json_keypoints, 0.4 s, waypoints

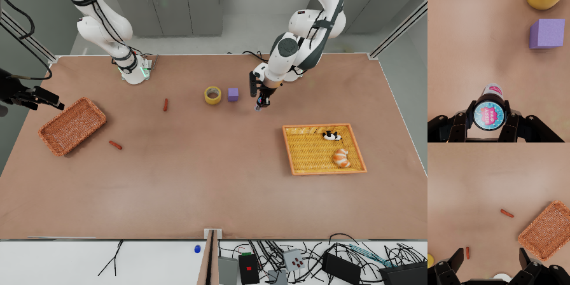R 532 -519 467, -8 3 -100, -3 -100 -2, 89. L 314 275 155, -2 -1 -100, -100 0 2, 47. Camera 822 25 938, -33 -1 -94, 0 100 -1
{"right": {"points": [540.7, -522.1, 586.9, 533.4, -464.7, 468.6, 529.9, -573.2, 466.0]}, "left": {"points": [317.2, 276.3, 274.5, 281.0, 275.0, 155.4, 347.7, 275.2, 153.8]}}

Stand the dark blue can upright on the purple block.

{"left": {"points": [211.7, 175.2, 284.6, 198.4, 175.1, 164.6, 224.5, 175.7, 164.5]}}
